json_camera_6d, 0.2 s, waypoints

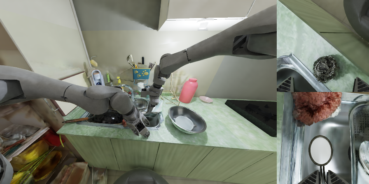R 83 160 626, -15 82 55, 3 -55 83, 9. L 32 247 514, 33 68 66, -78 59 -22, 83. Base. Camera 554, 0 -87 -49
{"right": {"position": [0.083, 0.160, 0.626], "rotation": [-0.989, -0.138, -0.057, 0.029, -0.552, 0.833], "gripper": 0.009}, "left": {"position": [0.032, 0.247, 0.514], "rotation": [0.535, 0.442, -0.720, -0.779, 0.588, -0.218], "gripper": 0.083}, "base": [0.000, 0.000, 0.000]}

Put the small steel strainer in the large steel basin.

{"right": {"position": [0.122, 0.136, 0.611], "rotation": [-0.982, -0.180, -0.053, 0.054, -0.539, 0.841], "gripper": 0.002}, "left": {"position": [0.032, 0.247, 0.513], "rotation": [0.534, 0.443, -0.720, -0.779, 0.588, -0.217], "gripper": 0.085}, "base": [0.000, 0.000, 0.000]}
